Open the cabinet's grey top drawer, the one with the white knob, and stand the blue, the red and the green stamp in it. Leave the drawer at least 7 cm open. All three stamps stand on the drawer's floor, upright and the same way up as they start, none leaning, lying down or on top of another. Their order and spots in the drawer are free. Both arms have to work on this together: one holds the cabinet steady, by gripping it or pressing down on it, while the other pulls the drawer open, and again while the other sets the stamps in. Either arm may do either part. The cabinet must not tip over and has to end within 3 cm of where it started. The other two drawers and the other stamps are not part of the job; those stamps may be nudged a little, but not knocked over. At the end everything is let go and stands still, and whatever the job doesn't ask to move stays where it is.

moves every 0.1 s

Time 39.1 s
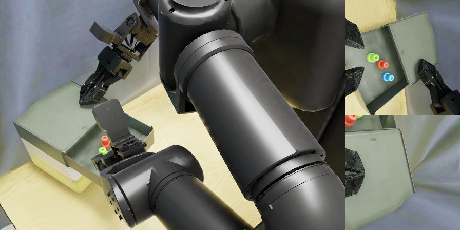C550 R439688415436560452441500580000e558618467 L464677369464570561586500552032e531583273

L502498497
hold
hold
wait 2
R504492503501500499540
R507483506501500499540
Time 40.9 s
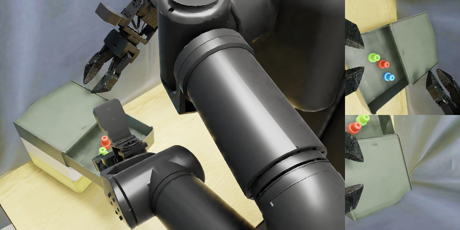C550 R445678420436562453441501581040e564613474 L465676369464570561586500551032e531581272

R498495497
R499497499
R499498499
hold
hold
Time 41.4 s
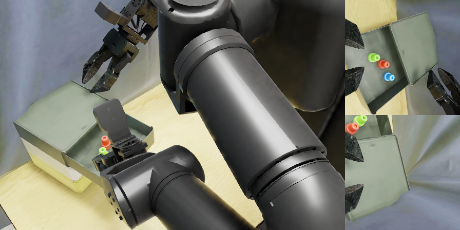C550 R444677419436561453441500581040e564613474 L465676369464570561586500551032e531581272

hold
hold
hold
hold
hold
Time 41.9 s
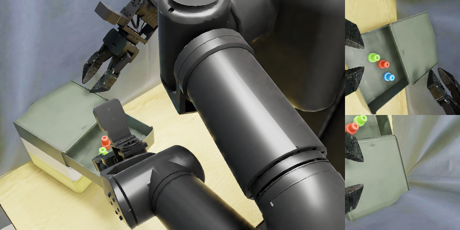C550 R444677419436561453441501581040e563613474 L465676369464570561586500551032e531581272

hold
hold
hold
hold
hold
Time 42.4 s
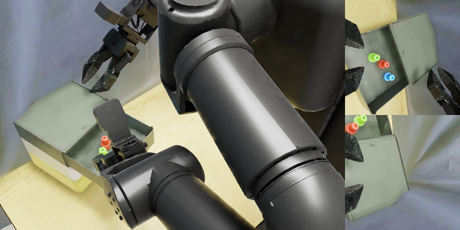C550 R444677419436561453441500581040e563613474 L465676369464570561586500551032e531581272

done
